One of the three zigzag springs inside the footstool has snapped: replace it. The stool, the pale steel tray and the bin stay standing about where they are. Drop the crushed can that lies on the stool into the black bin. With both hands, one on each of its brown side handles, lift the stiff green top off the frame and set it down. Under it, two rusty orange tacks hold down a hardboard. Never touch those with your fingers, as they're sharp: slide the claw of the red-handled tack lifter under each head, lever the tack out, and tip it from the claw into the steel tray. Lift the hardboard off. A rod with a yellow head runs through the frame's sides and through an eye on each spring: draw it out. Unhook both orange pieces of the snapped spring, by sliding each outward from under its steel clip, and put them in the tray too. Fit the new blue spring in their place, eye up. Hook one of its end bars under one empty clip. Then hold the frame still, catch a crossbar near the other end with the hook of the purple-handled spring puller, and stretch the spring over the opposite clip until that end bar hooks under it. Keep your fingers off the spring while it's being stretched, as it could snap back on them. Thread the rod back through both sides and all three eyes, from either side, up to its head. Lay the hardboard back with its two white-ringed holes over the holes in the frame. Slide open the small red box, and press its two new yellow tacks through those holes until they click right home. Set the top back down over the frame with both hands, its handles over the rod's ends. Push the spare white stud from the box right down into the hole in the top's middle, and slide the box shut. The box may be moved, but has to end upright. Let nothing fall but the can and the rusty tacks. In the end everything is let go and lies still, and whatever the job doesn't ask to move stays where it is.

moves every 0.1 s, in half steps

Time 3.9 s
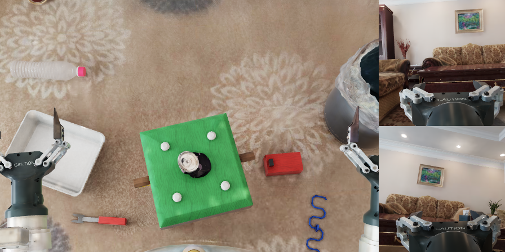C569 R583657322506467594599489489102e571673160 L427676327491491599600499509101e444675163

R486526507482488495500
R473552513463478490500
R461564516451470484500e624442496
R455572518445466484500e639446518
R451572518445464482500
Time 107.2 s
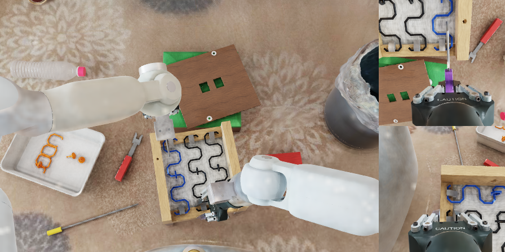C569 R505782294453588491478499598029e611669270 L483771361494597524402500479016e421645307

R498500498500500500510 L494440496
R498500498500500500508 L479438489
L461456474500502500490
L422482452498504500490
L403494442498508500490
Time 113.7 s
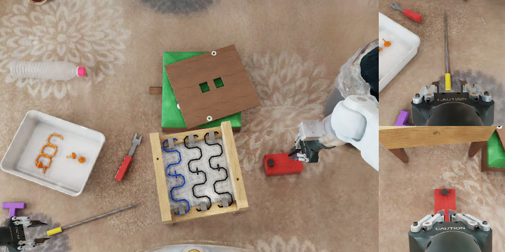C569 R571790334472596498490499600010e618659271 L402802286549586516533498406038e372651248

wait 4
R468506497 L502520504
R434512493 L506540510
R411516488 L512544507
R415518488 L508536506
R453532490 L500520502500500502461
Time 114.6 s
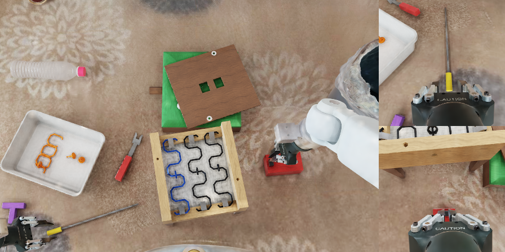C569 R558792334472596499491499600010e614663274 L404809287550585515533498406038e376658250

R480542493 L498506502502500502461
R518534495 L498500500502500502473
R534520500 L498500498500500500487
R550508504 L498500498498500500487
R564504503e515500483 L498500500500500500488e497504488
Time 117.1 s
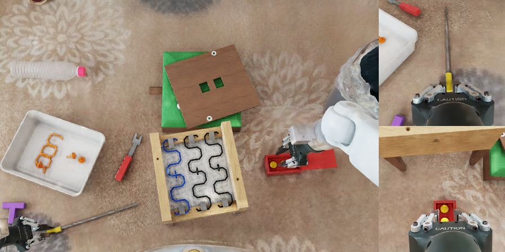C569 R563794333467595499491498600032e615665270 L404810287549585516533499406012e376659248

hold
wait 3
R501470514 L500472500
R499442528500502502500 L500444502
R485426559504516504500 L499414530500506498490
R473432567504528506500 L504400552500514496490
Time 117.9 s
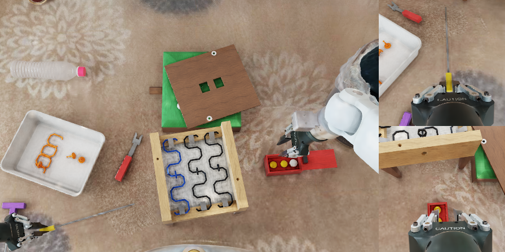C569 R562784340466594501499498600032e617662270 L402798289549586513530497405012e371649246

R449448576506542510500 L514394581504516496490
R440460589509556512500 L524398585504516498490
R428470587509558514500 L544426578504514496490
R426474585509560514500 L551452564504512496490e500500504
R422482586509560514500e446564492 L552478534500508498490e502510502
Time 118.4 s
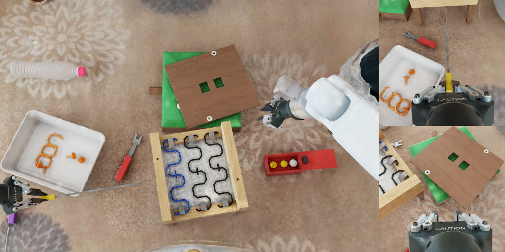C569 R547775364465589528550493586032e610669270 L408779307551585508518499402013e368640247

R416492584509560514500 L551490520
R410510580507560514500 L534500502
R413524578505560514500 L518500501
R415534570505554514500 L506500502
R421540564505550512500 L506500502
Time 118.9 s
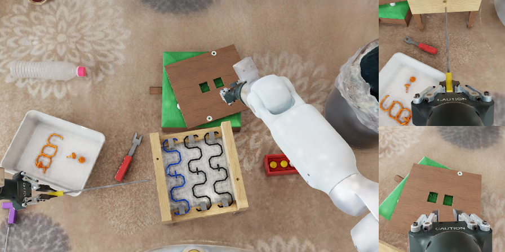C569 R525778385476583550587496548032e584687271 L413778308552585507517498402013e369641247

R446534547502538508500e409514526 L506500502
R461526528500526506500e441496529 L506500502
R497512520502512498500
R496504506
R504500504
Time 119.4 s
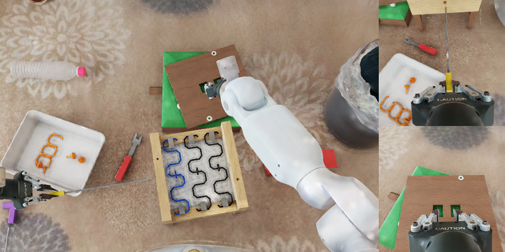C569 R518782390481582554594499534032e572688274 L414778308552585507517498401013e369641247

R504500506
R502498506
hold
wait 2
L506498500
L512498501502498498490
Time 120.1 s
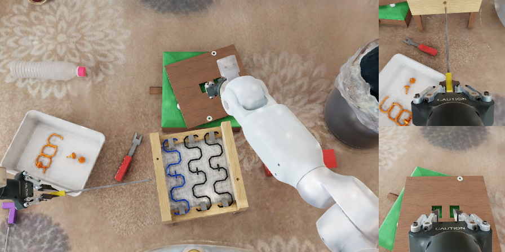C569 R518782390481582554594499534032e572688275 L415778308552585508517498402013e369641247

L510498502
L510500500
L512498501
L512498501
L512500501
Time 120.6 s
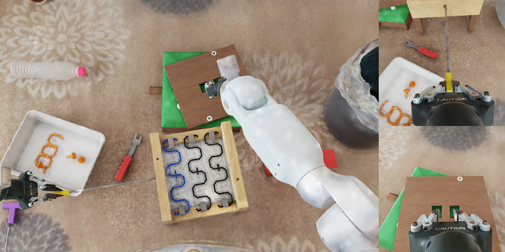C569 R518782390481582555594499534032e572688275 L417778308553585508518499402013e369641247

L512500503
L512498503
L512498503
L514498503
L512500503
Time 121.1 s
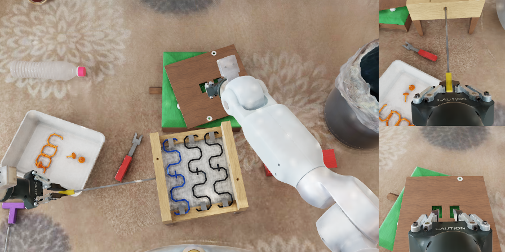C569 R518782390481582555594499534032e571688275 L420778308553584508518499402013e369641248

L506500504
hold
hold
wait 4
R498524506 L522500505
R497546514 L548500508
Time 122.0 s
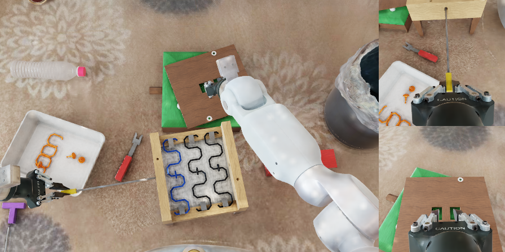C569 R518783391481581555594499534032e570688275 L421779309552585508518499402013e369642248

R498554510 L571496511
R504550508498504498500 L572496509
R506530504498502500467 L571496511
R506512498498500500467e503488514 L570496509
R508502500500500498479e513490511 L570496509
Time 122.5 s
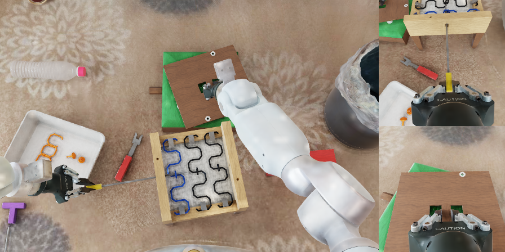C569 R516792393481581555594500533020e563685281 L438778312552585509518499402012e371645251

R508502500500500498481 L570498509
R506502500500500500481 L571498511
R506502500500500500480 L569496511e514530507
L568496509e514532505
L570498507
